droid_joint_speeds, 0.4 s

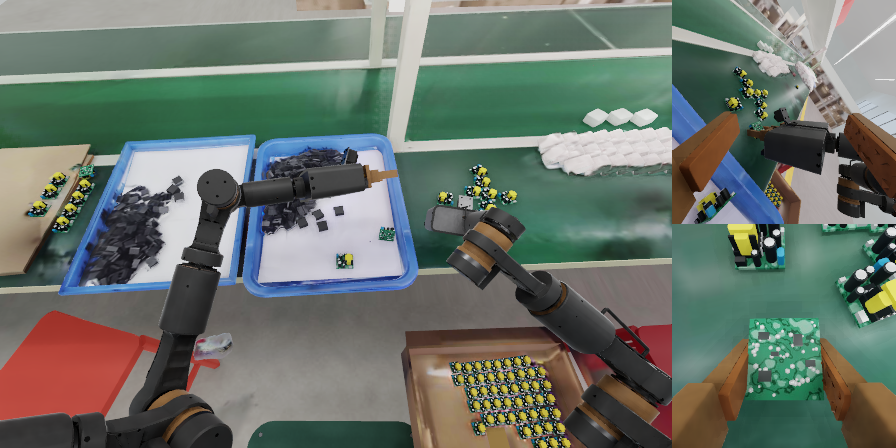R joints 145 -90 38 93 -1 -101 -119, 589 -257 20, 56 -12 -82, -21 -98 1, 31. L joints -122 -126 107 -92 -39 66 8, 594 -84 167, 27 -96 -10, -58 -25 78, 59. Base. Head 0 55. Camera 190 -2 596, 57 0 -82, 0 -100 0

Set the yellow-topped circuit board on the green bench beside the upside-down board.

[-0.01, 0.00, 0.00, 0.00, -0.01, 0.02, 0.00, 0.33, 0.00, 0.00, 0.00, 0.00, 0.00, 0.00, 0.00, 0.20, 0.000, 0.000, 0.000, 0.00, 0.00]
